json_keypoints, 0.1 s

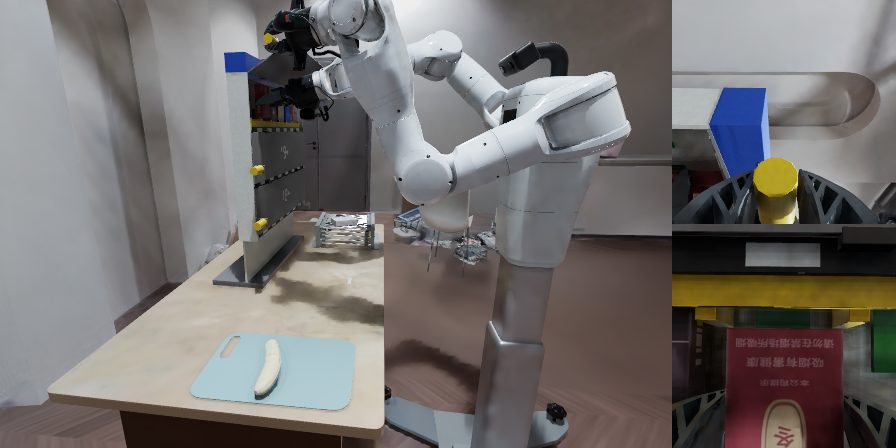R 698 -75 521, 97 0 -26, 0 100 0, 55. L 610 90 636, 87 -50 -1, 1 0 100, 20. Camera 317 903 447, 17 -95 -27, -98 -17 0
{"right": {"points": [582.1, -75.4, 552.0, 698.1, -112.6, 521.2, 698.0, -37.6, 521.2]}, "left": {"points": [505.6, 150.1, 636.8, 609.8, 90.3, 656.2, 609.6, 90.4, 616.2]}}

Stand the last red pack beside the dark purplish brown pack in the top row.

{"right": {"points": [587.0, -74.7, 547.3, 703.0, -108.3, 516.6, 702.9, -40.6, 516.5]}, "left": {"points": [505.5, 150.0, 636.7, 609.7, 90.3, 653.9, 609.5, 90.3, 618.2]}}
